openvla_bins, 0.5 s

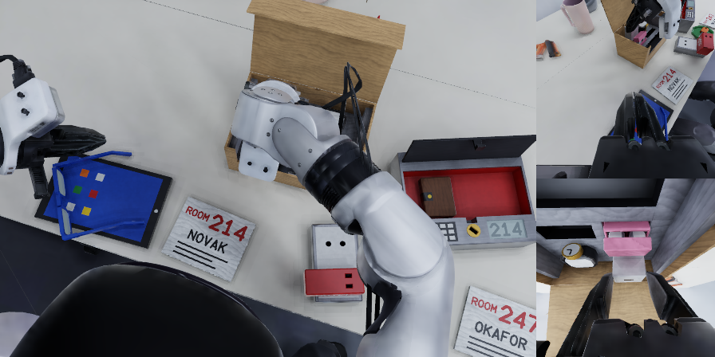R 20 -106 650, 14 -26 95, -95 -29 6, 40. L -203 -46 580, 73 -9 67, 37 89 -28, 0. Camera 669, 0 -31 -95

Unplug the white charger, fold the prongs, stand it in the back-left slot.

128 131 133 135 132 127 0 128 128 128 128 128 128 0
